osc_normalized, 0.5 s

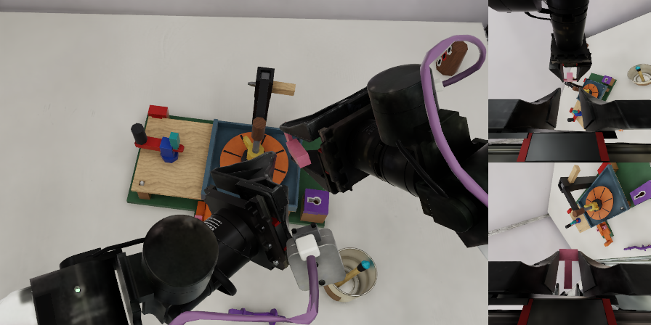R 288 -72 320, 64 38 -67, -56 -37 -74, 41. L 221 -37 357, 67 -73 -15, -56 -36 -74, 41. Camera -12 22 863, 44 -4 -90, -1 -100 4

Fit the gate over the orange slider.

[0.000, 0.000, 0.000, 0.000, 0.000, 0.000, 1.00, 0.100, -0.131, -0.043, -0.010, -0.002, 0.006, 0.11]
